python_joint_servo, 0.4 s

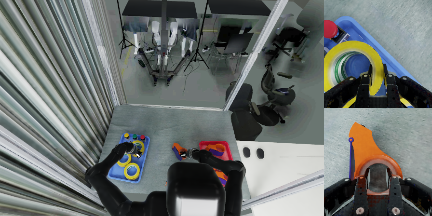R joints -65 -26 104 -77 -14 20 18, 472 -91 43, 39 35 -85, 39 -90 -19, 33. L joints -53 45 -75 -74 -27 -22 -41, 442 252 75, 25 -33 -91, -78 -63 1, 23. Camera -67 69 1284, 62 3 -78, 6 -100 2
right.servo_j([-1.142, -0.456, 1.813, -1.350, -0.243, 0.349, 0.317])
right.gripper.move(0.033)
left.servo_j([-0.918, 0.779, -1.317, -1.297, -0.478, -0.389, -0.719])
left.gripper.move(0.023)

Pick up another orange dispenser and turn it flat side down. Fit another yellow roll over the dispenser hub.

right.servo_j([-1.218, -0.532, 1.759, -1.501, -0.242, 0.433, 0.402])
right.gripper.move(0.074)
left.servo_j([-0.983, 0.854, -1.284, -1.424, -0.402, -0.371, -0.823])
left.gripper.move(0.000)
